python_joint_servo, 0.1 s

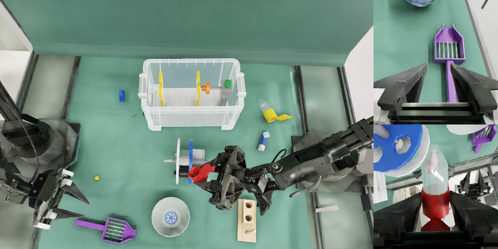R joints 28 -10 28 -46 38 -104, -114 -49 208, 11 74 -66, -95 27 15, 36. L joints -77 -22 65 77 47 -126, -197 271 119, -20 -79 -58, -98 17 11, 31. Camera -281 -12 924, 40 1 -92, 5 -100 1
right.servo_j([0.494, -0.168, 0.495, -0.796, 0.657, -1.812])
right.gripper.move(0.036)
left.servo_j([-1.336, -0.380, 1.139, 1.341, 0.817, -2.200])
left.gripper.move(0.031)

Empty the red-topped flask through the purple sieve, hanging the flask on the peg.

right.gripper.move(0.000)
left.servo_j([-1.749, -0.064, 1.141, 1.308, 1.112, -2.588])
left.gripper.move(0.035)
